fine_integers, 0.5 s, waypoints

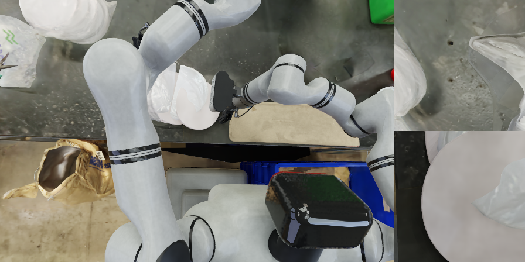R 311 53 15, 1 20 -98, 100 -9 0, 62. L 397 306 162, -1 53 -85, -69 -62 -38, 1. Camera 140 203 723, 13 -10 -99, 3 -99 10
31112,5332,1461,-22150,-20201,-2161,6200,39707,30593,16182,-24228,9592,2873,113

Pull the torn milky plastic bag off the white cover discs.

31109,5333,1462,-22150,-20204,-2158,6200,40323,36980,16346,-24099,9448,3054,0
